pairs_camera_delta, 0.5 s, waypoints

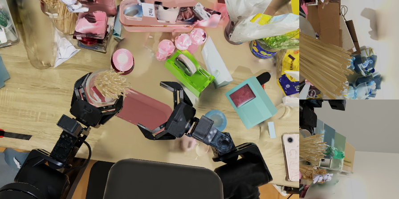R -14 3 867, -88 -48 7, 48 -87 9, 107. L -113 -46 953, 50 -86 15, 87 49 -8, 94. Camera 1160, 0 -17 -99

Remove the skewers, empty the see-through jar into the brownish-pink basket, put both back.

R: position x=-62 y=-34 z=+10 rotation rx=-0.1 ry=+0.2 rz=+0.1 | L: position x=+0 y=+0 z=+0 rotation rx=+0.0 ry=+0.1 rz=+0.0 grip=-25
